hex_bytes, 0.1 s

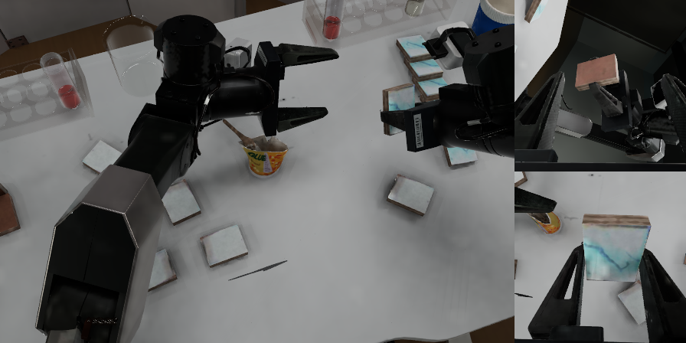R 180 581 365, -45 71 55, 88 23 42, 40. L 79 576 403, 97 13 20, 4 -91 40, 78. Camera 741, 0 90 44, 100 0 0

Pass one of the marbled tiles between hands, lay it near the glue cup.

83A79F82E83F8847E4FFF8008008008008008002A1
